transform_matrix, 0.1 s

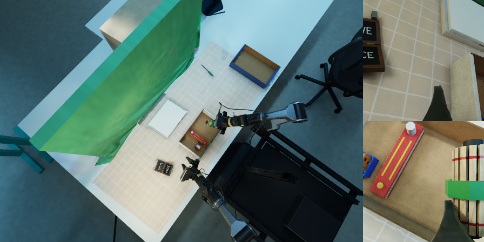R 278 -69 130, 44 26 -86, 49 -87 -2, 36. L 277 241 129, 78 -16 -61, 14 -90 42, 50. Camera 319 238 1218, 13 -16 -98, -78 -63 0
right matrix: 0.753 0.487 0.443 0.278 0.409 -0.873 0.263 -0.069 0.515 -0.017 -0.857 0.130; gripper: 0.036
left matrix: 0.610 0.143 0.780 0.277 0.414 -0.896 -0.159 0.241 0.676 0.420 -0.606 0.129; gripper: 0.050

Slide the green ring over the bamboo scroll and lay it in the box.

right matrix: 0.843 0.304 0.445 0.278 0.266 -0.953 0.146 -0.074 0.468 -0.005 -0.884 0.114; gripper: 0.000
left matrix: 0.629 0.210 0.748 0.279 0.322 -0.947 -0.005 0.279 0.707 0.244 -0.663 0.118; gripper: 0.044
